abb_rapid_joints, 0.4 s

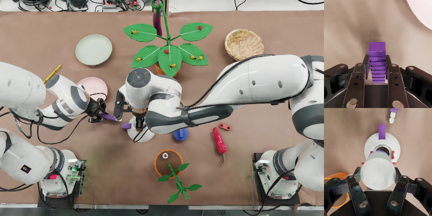R joints 47 25 29 -101 -11 128 -7, 180 120 196, -4 8 -100, 100 -3 -4, 65. L joints -32 -2 -6 -167 -72 160 -42, 244 331 44, -10 -31 -94, 97 -26 -1, 24. Camera -84 17 1053, 35 1 -94, 0 -100 -1
T_ROB_R: MoveAbsJ [46.5,25.2,29.3,-101.1,-11.2,127.6,-7.3], vmax, fine, tool0;
T_ROB_R: g_MoveTo 65.1;
T_ROB_L: MoveAbsJ [-31.6,-1.8,-5.6,-166.9,-72.0,160.5,-42.3], vmax, fine, tool0;
T_ROB_L: g_MoveTo 23.5;

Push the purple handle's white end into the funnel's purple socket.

T_ROB_R: MoveAbsJ [49.5,29.9,27.3,-95.7,-15.1,124.6,-6.0], vmax, fine, tool0;
T_ROB_R: g_MoveTo 24.8;
T_ROB_L: MoveAbsJ [-31.6,-1.8,-5.8,-166.9,-72.1,160.5,-42.3], vmax, fine, tool0;
T_ROB_L: g_MoveTo 0.0;
